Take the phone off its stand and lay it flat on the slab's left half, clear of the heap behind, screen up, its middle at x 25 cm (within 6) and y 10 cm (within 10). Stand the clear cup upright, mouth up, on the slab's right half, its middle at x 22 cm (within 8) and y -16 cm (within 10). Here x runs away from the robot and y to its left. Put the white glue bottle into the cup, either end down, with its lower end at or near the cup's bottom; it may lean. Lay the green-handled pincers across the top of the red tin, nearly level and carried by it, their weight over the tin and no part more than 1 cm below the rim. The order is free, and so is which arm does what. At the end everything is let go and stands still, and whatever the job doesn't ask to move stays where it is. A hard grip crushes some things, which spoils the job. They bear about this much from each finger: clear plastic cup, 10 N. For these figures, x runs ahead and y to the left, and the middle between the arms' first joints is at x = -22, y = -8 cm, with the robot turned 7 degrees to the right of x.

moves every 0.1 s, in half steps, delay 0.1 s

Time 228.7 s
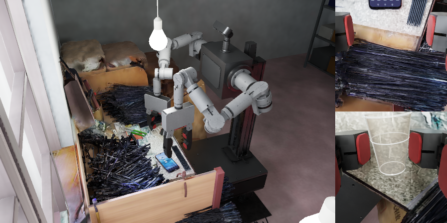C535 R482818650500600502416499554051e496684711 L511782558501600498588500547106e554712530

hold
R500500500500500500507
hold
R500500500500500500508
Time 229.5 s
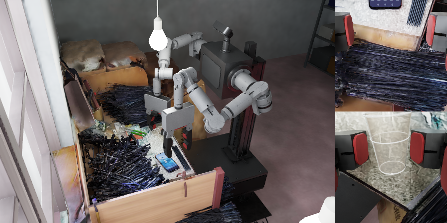C535 R482818650500600502416499554050e496684711 L511782558501600498588500547106e554712530

R500500500500500500507
hold
R500500500500500500506
R499500501500500500505
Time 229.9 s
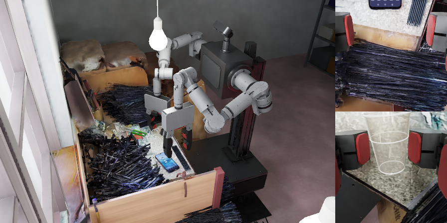C535 R482818650500600502416499554049e496684711 L511782558501600498588500547106e554712530

hold
R499500499500500500506
hold
R501500501500500500507
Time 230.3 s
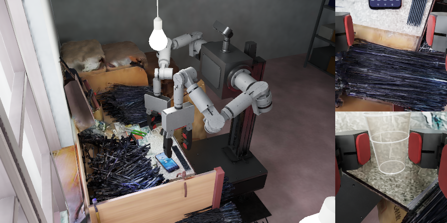C535 R482818650500600501416499554051e496684711 L511782558501600498588500547106e554712530

hold
R500500500500500500509
hold
hold
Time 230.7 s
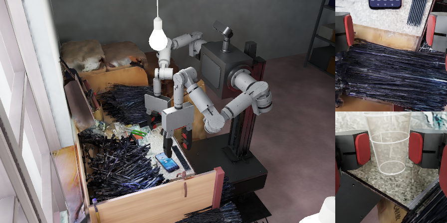C535 R482818650500600502416499554050e496684711 L511782558501600498588500547106e554712530

R500500500500500500505
hold
R500500500500500500506
hold
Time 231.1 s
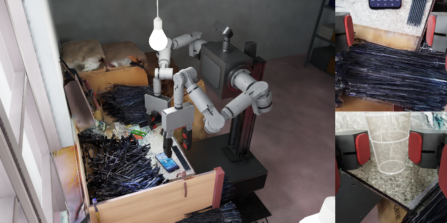C535 R482818650500600502416499554049e496684711 L511782558501600498588500547106e554712530

R500500500500500500507
hold
R500500500500500500507
R500500500500500500505
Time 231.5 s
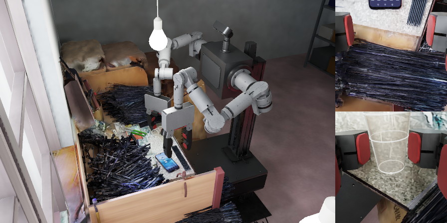C535 R482818650500600502416499554049e496684711 L511782558501600498588500547106e554712530

hold
R500500500500500500506
hold
R500500500500500500505
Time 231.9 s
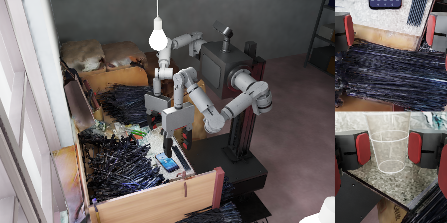C535 R482818650500600502416499554050e496684711 L511782558501600498588500547106e554712530

hold
R500500500500500500505
hold
R500500500500500500528
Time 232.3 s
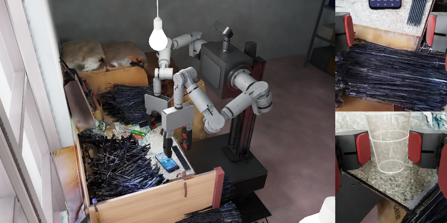C535 R482818650500600502416499554050e496684711 L511782558501600498588500547106e554712530

R500500500500500500525
hold
hold
hold
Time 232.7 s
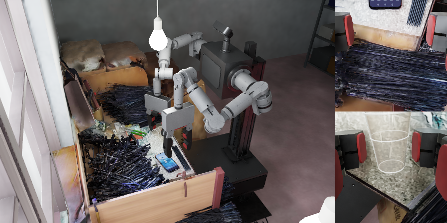C535 R482818650500600502416499554071e496684711 L511782558501600498588500547106e554712530

hold
hold
hold
hold
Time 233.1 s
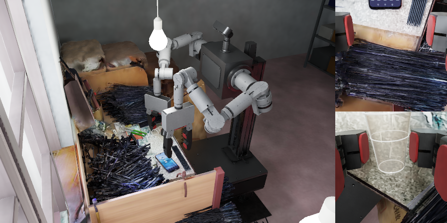C535 R482818650500600502416499554069e496684711 L511782558501600498588500547106e554712530

R500500500500500500505
hold
hold
hold
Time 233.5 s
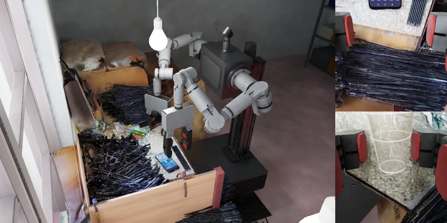C535 R482818650500600502416499554073e496684711 L511782558501600498588500547106e554712530

hold
hold
hold
hold
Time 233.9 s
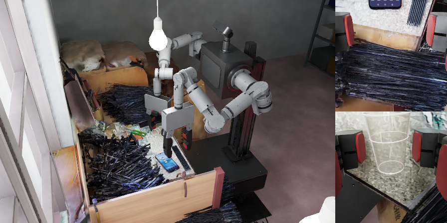C535 R482818650500600502416499554072e496684711 L511782558501600498588500547106e554712530

hold
R500500500500500500505
hold
hold
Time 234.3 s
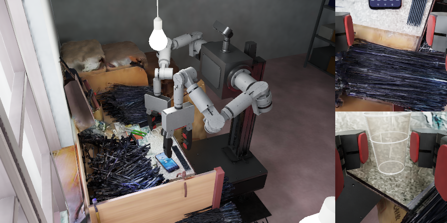C535 R482818650500600502416499554069e496684711 L511782558501600498588500547106e554712530

R500500500500500500505
hold
hold
R500500500500500500506
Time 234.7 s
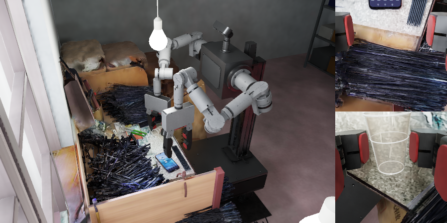C535 R482818650500600502416499554071e496684711 L511782558501600498588500547106e554712530

hold
hold
R500500500500500500507
hold
